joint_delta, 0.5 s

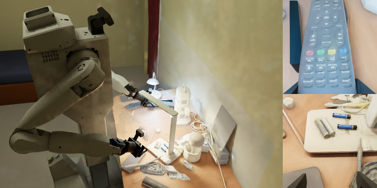R joints 59 -1 -23 133 -1 -17 35, 229 -310 114, 78 25 -58, 31 -95 0, 54. L joints 15 53 -61 -105 53 8 -25, 501 150 25, 77 -34 -55, -42 -91 -3, 54. Camera -140 -1201 1141, 31 77 -56, 93 -37 0

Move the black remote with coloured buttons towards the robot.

R500500500500500500500501 L497507499466467531456484
